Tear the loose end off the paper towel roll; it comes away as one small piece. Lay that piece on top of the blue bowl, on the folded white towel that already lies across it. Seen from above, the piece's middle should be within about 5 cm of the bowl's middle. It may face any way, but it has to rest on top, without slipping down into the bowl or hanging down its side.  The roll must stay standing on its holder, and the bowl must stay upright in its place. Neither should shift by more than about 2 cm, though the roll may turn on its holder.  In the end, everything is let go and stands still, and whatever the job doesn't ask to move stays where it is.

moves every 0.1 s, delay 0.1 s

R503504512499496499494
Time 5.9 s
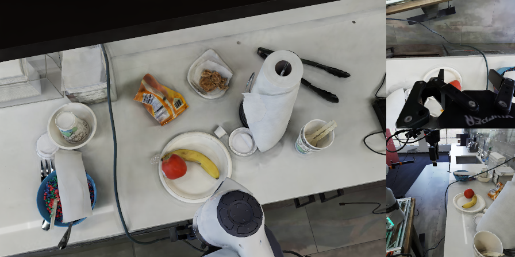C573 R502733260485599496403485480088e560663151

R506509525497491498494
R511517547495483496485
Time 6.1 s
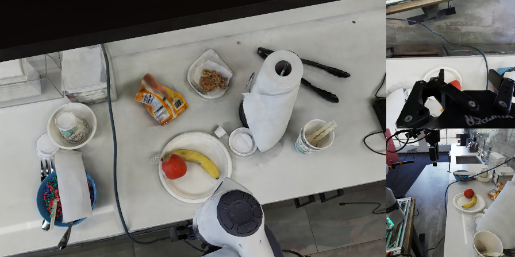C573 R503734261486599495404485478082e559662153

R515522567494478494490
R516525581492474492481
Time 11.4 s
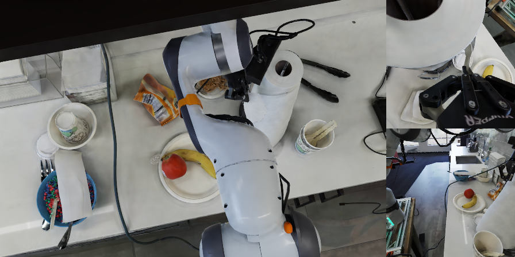C573 R535748348532590471456487411003e529687251

R499501499
R499501499
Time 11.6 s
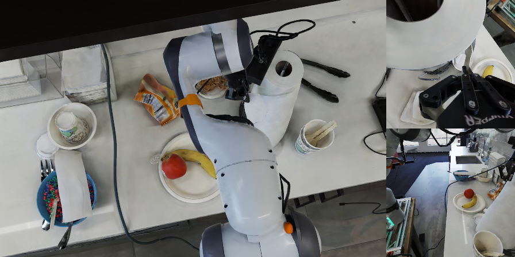C573 R535748348532590471456487411003e529687251

hold
hold
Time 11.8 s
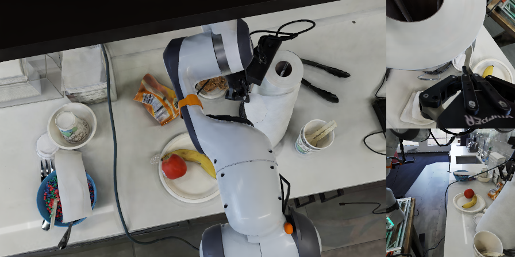C573 R535748348532590471456487411003e529687250

hold
hold
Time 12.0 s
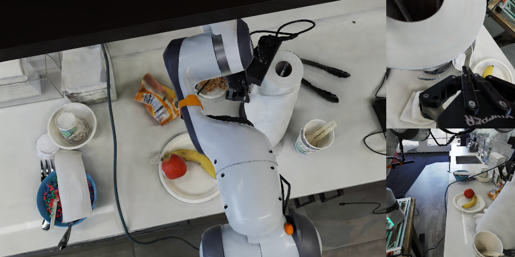C573 R535748348532590472456487411004e529686250

hold
hold
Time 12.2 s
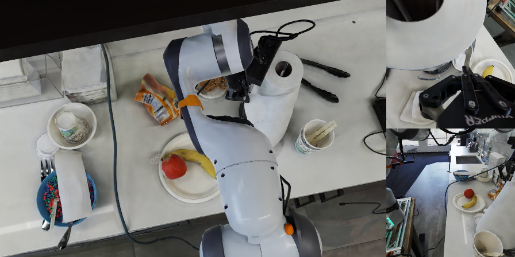C573 R535748348532590472456487411003e529686250

R498502499
R498504498
R496506496
R495508494
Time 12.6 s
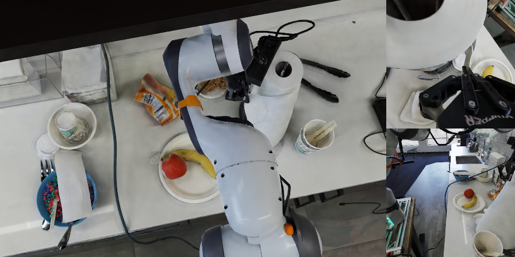C573 R535748348532590472457487411003e529686250

R493508492
R492509490
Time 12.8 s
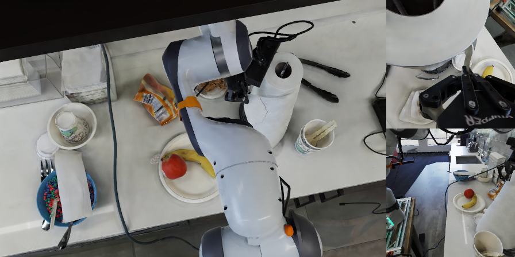C573 R534749347532590472457487410003e529685249

R488508487
R485505485
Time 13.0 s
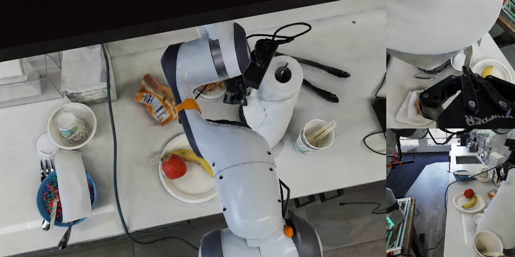C573 R533750346532590472458487410003e528683248

R480501480
R477498477
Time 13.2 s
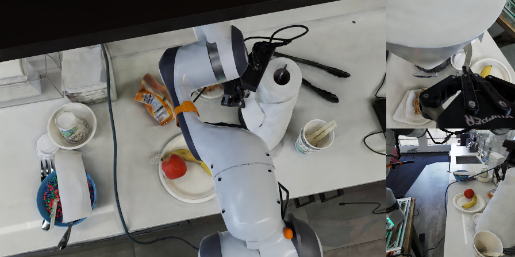C573 R531751343532590471458486410003e528682246

R481496483
R488493490502502500496
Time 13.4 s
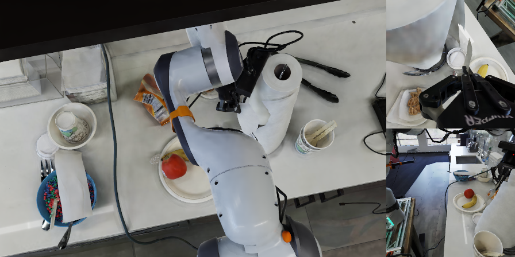C573 R528752341533590470458486410003e527680245

R495493496502502501496
R499494500502502501496
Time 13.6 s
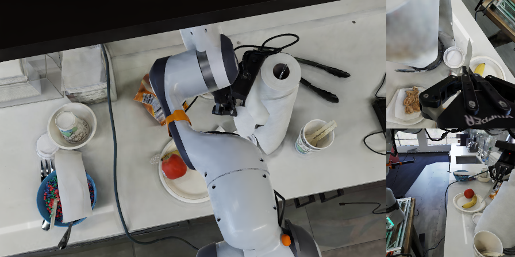C573 R526752339533590470458486410003e527679243

R499495502502502500496
R499496503503502500496
